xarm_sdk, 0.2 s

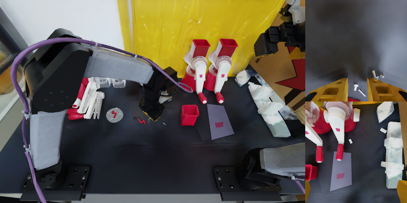R 276 -360 298, 43 -1 -90, -3 -100 0, 93. L 242 2 16, 1 -1 -100, -70 -72 0, 17. Camera -88 1 526, 63 -1 -78, 0 -100 1
right.set_servo_cartesian([275.7, -360.0, 298.4, 180.0, -25.5, -1.9])
right.set_gripper_position(850)
left.set_servo_cartesian([242.0, 1.7, 15.6, 179.9, -0.6, -44.3])
left.set_gripper_position(156)

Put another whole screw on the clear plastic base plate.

right.set_servo_cartesian([275.6, -359.9, 298.6, 180.0, -25.5, -1.9])
left.set_servo_cartesian([237.9, 8.5, 9.2, 180.0, 0.6, -44.4])
left.set_gripper_position(161)
